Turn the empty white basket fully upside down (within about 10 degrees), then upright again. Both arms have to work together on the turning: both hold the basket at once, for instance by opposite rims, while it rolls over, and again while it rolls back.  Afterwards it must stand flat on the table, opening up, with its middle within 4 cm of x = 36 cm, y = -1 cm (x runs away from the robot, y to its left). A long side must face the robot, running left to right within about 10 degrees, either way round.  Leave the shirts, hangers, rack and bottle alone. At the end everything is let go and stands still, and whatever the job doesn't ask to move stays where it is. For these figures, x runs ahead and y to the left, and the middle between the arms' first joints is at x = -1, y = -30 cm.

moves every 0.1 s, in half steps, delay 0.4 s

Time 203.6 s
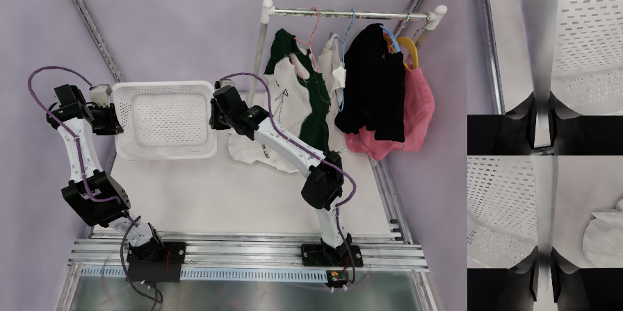C558 R479677396453558567588534532016 L397678390515575564599488491015

R496482522499504508490 L494516542498498489490
R496494522492504509490 L495530540492498490490
R498500522488504508490 L497536538488496490490
R498506524482504507490 L497542538483496491490
R498516524480504507490 L499552536479496490490
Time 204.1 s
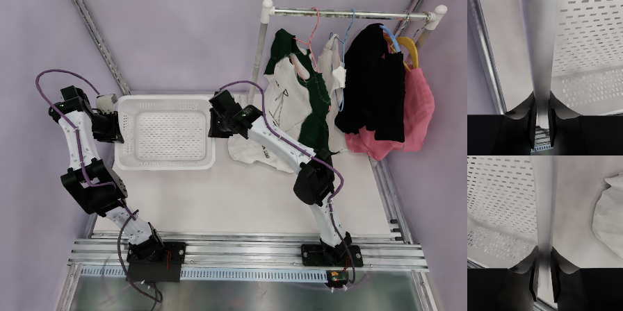C558 R477689391454572552589540522016 L395688385516588544599486492015

R498516524482504507490 L502554535481494490490
R501514525484504509490 L506554534483494491490
R503512527490504508490 L506554536487492492490
R502510535496504509490 L505552538494492491490
R504496543506504509490 L506540544502490490490
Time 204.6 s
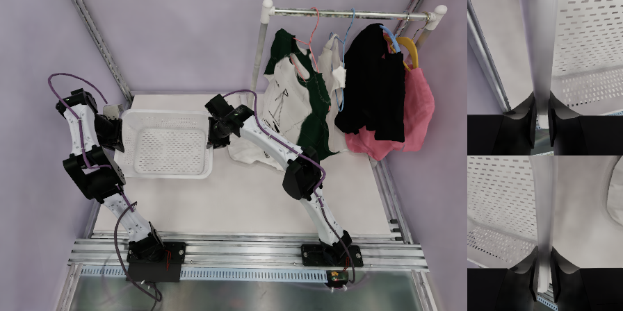C558 R475701386456584532590544509016 L393698382516597520599484494015

R503490549512502510490 L508536546508490491490
R504486556516502511490 L507532548514488492490
R505488558519502510490 L509532550514488492490
R505488558519502510490 L509532550516488493490
R505490560521502510490 L509538550516488491490
